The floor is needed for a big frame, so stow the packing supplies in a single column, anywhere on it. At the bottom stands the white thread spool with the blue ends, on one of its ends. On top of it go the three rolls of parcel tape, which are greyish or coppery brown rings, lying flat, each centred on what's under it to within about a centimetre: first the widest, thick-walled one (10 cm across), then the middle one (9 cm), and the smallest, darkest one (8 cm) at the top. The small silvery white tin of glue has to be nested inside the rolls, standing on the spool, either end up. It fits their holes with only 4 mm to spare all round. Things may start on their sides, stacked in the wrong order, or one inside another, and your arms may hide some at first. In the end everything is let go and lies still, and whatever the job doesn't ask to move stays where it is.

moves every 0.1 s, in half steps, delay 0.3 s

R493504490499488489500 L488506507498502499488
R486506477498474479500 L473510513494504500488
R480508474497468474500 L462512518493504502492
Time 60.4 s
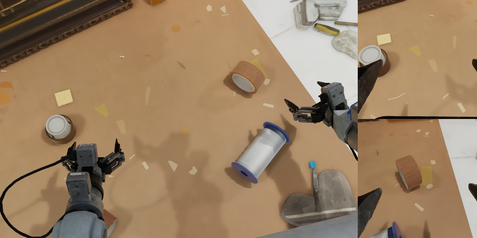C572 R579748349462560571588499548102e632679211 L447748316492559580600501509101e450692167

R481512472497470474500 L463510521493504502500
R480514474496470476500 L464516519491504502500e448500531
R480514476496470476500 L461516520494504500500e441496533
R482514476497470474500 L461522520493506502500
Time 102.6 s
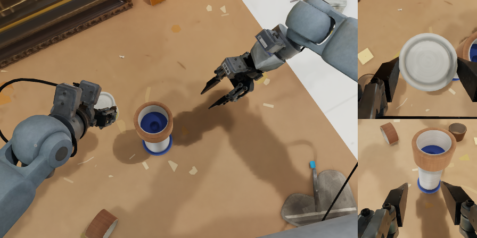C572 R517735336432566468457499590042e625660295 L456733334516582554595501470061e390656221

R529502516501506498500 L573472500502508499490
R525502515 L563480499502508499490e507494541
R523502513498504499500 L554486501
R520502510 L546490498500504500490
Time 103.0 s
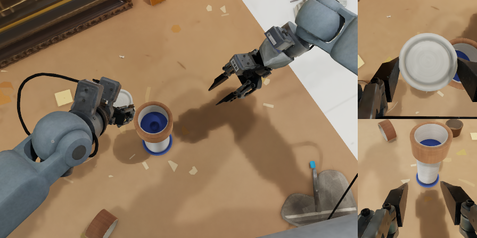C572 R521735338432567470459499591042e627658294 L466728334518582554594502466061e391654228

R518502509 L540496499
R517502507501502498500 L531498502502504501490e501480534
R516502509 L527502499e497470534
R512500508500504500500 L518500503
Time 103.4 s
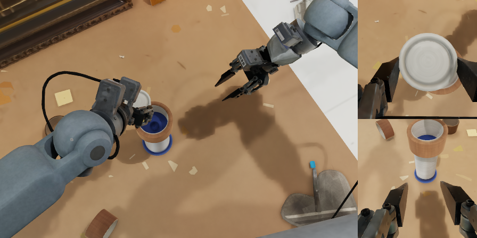C572 R525735341432567471461500592042e628658294 L476727333520582554593501463061e392655235

R507500504 L512498503
R509502505e506488502 L510498503
R510502503e505486504 L512502503e497470524
R513504506 L516504502501502498490e498464531
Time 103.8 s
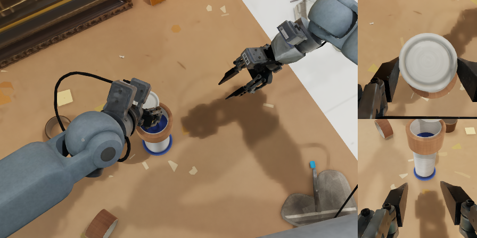C572 R527735342431567472462500593042e629657293 L481728332520582553592502462061e393652240

R511504505501502498500 L510504503
R510502503 L507502504
R506502502 L505498504
L501496504e499484510
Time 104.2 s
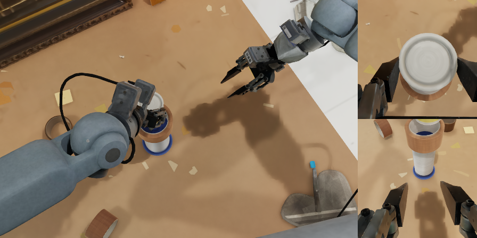C572 R528735343431567473463500593042e630655294 L483729332521582553592501461061e393649244

L499496504e497484510
L499496504
hold
hold
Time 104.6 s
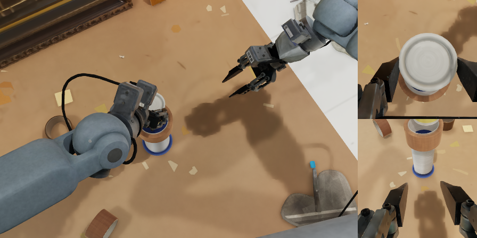C572 R529735343431567473463500593042e630655293 L484729332521582553592501461061e393648245

hold
hold
hold
hold
hold
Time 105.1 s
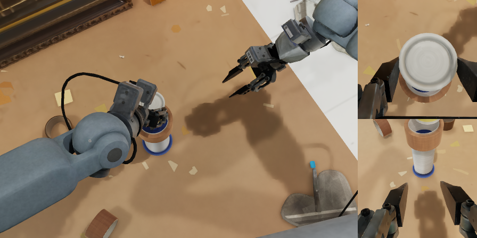C572 R529735343431567473463500593042e630655293 L484729333521582553592501461061e393647245

L498508491
L497516482
L497522481
L499522487e498486508
L500534494e502488515
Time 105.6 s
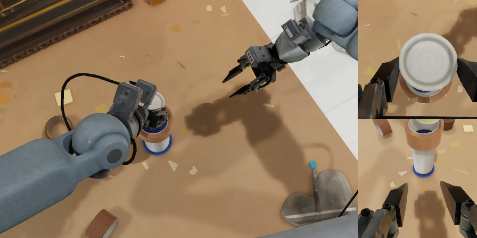C572 R529735343431567473463500593042e630655293 L484730332521581554592502461061e393647245

L496544499
L497534497
L497530497
L501528498
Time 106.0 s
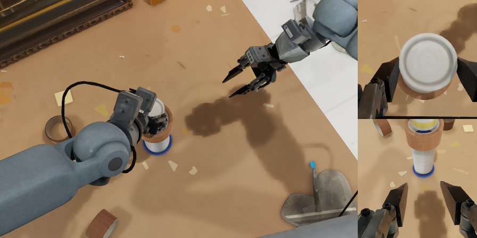C572 R529735343431567473463500593042e630655293 L484735330522581554592501461061e393646246

L499530496
L501524498e504496514
L501520498e504494514
L498516499
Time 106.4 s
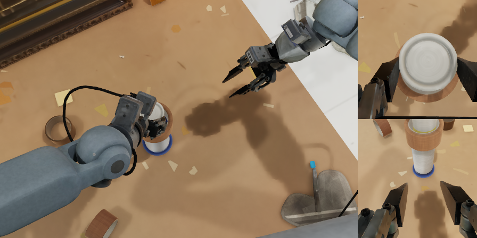C572 R529735343431567473463500593042e630655293 L483741330522581554592501461061e394648247

L498516499
L500516500
L501516498
L501510498
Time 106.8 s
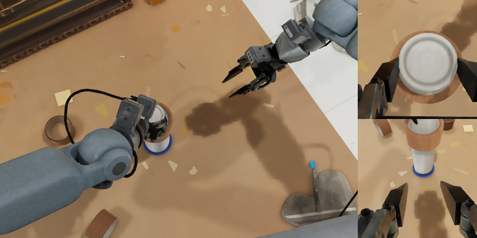C572 R529735343431567473463500593042e630655293 L483744330521582554592501461061e394648248

L501504498
hold
hold
hold
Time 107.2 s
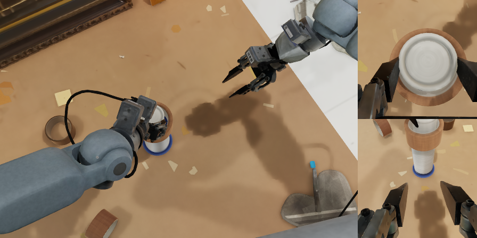C572 R529735343431567473463500593042e630655294 L483746330521582554592501461061e395648249

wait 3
L500500500500500500530
L500500500500500500530
L500500500500500500526
L500500500500500500509
hold
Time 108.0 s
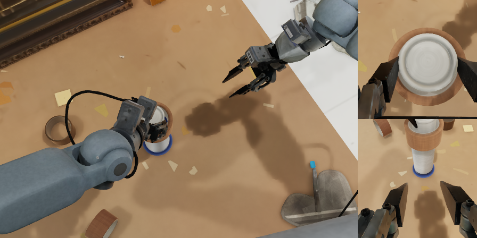C572 R529735343431567473463500593042e630655294 L483746330521582554592501461072e395648249

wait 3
L500480500
L500458500
L499444502
L499444502
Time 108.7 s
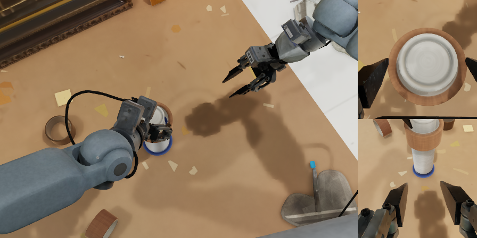C572 R529735343431567473463500593042e630655294 L483746330521582553592501461089e395648248

L501466502
L501486504
hold
hold
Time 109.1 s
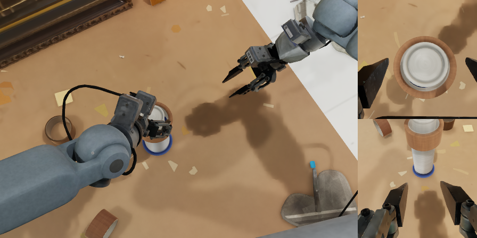C572 R529735343431567473463500593042e630655294 L483737330522582553592501461089e393645247

L485506473490488497512
L469512448483474495512
L479508463488482497508
L485512463488484497500
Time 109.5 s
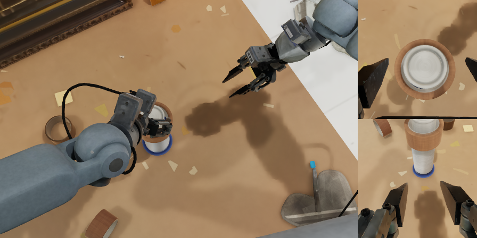C572 R529735343431567473463500593042e630655294 L483736329521582553593500463091e393645247

L472522451483474495500
L482518462487482496500
L481518464487482494500
L474526453483472493500
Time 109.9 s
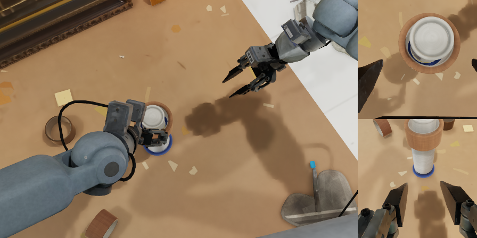C572 R529735343431567473463500593042e630655294 L477739320515587547598495479101e391645243

L477522464488480497500
L483522464487482496500
L474528451481474495500
L478522467488482497500
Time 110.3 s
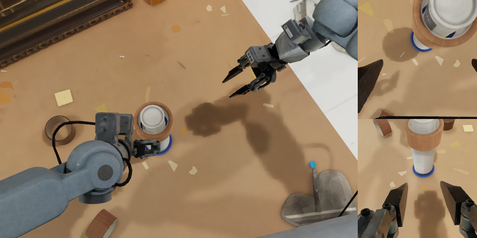C572 R529735343431567473463500593042e630655294 L473744312511591539599490495101e390645239

L476524468488480497500
L472532453481472495500
L476524466486482498500
L478524469488482497500
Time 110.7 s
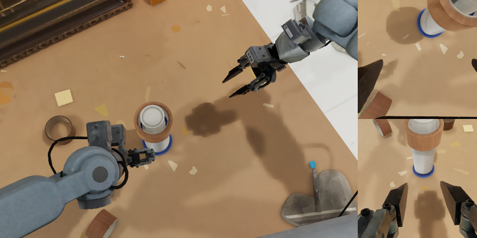C572 R529735343431567473463500593042e630655294 L469748304509595531598487511101e389646236

L473532455483472495500
L475526464486480498500
L476524466488480497500
L471532455483472495500
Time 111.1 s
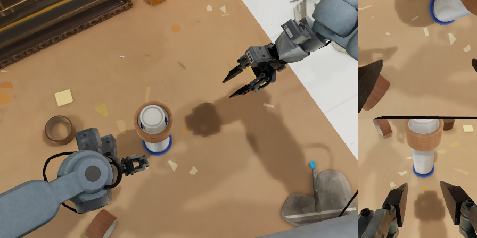C572 R529735343431567473463500593042e630655294 L465754296508597522595486528101e389646233

L476526466486480498500
L476526468488480497500
L473532455483472495500e498506470
L473526463486482498500
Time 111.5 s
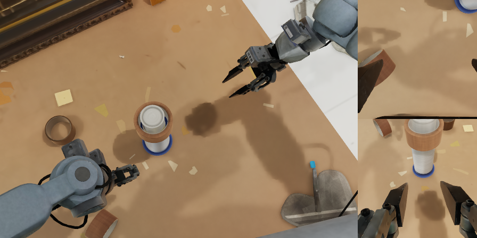C572 R529735343431567473463500593042e630655294 L460759288508599512588487545101e388646229

L478526469487482496500
L473532455481472495500
L472526467488480499500
L475522470490482497500
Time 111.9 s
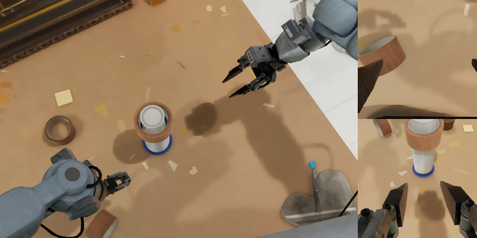C572 R529735343431567473463500593042e630655294 L456764281510599503581490558101e387647225

L479524463487478496500
L474526466488480499500
L480520474490484497500
L482516476490486497500
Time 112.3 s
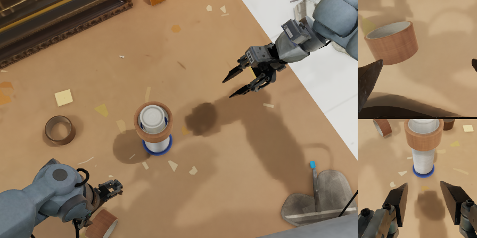C572 R529735343431567473463500593042e630655294 L452769273514599495570494571101e387647222

L483514481492490500500e501508482
L488510484494492498500e503510482
L494506490496494499500
L492506492498494499500
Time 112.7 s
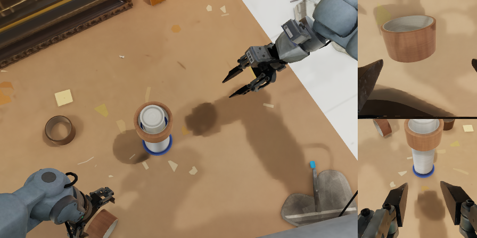C572 R529735343431567473463500593042e630655294 L449773268516598489562498579101e387647220

L494506490496494499500
L489508487496494501500
L489508489496494501500
L491506487496494499500
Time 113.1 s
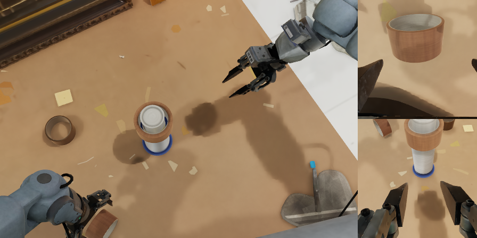C572 R529735343431567473463500593042e630655294 L448774265518598487558500581101e387648218

L493504494e502508486
L497502497e501508488
hold
hold
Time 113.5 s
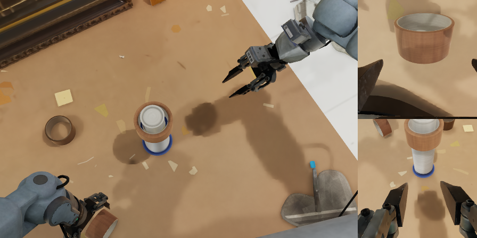C572 R529735343431567473463500593042e630655294 L446775263519597486555502583101e387648217

hold
L501530498
L501556498
L500544494
L498538493
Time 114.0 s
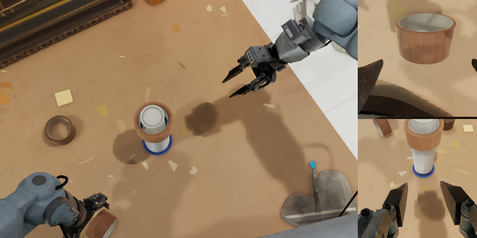C572 R529735343431567473463500593042e630655294 L446776264519597486555501583101e387649216

L501538498e513532497
L502534494e512532493
L499528496
L498524499
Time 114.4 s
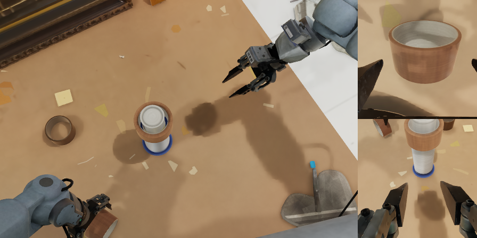C572 R529735343431567473463500593042e630655294 L447785264519597486555501583101e389654218

L501520498
L501516498
L499516496
L499516496e508518492
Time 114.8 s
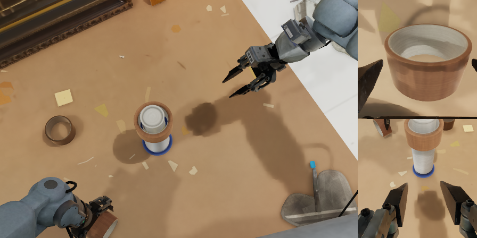C572 R529735343431567473463500593042e630655294 L447790263519597486555502583101e391659218

L501516496e509520490
L502514499
L500508500
hold
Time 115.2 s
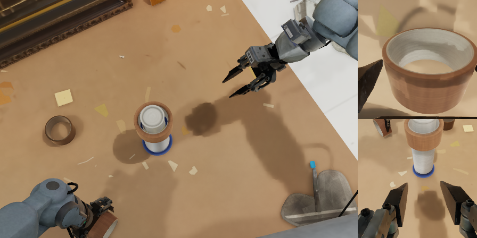C572 R529735343431567473463500593042e630655294 L447793263519597486555502583101e392661218

hold
hold
L500500500500502500460
L500500500500502500460
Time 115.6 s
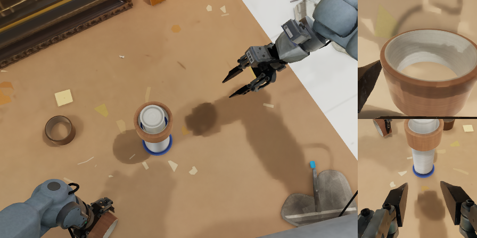C572 R529735343431567473463500593042e630655294 L447795263519597485555502583101e393662217

L500500500500500500460
L500500500500500500460
L500500500500500500460
L500500500500500500460
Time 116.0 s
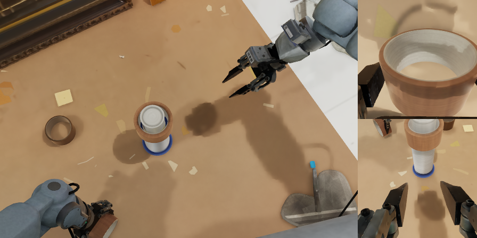C572 R529735343431567473463500593042e630655294 L447795263519597485556502583086e393662217

L501470504508506502490
L502440507515510504490
L512424518525516507490
L522424525531520509490
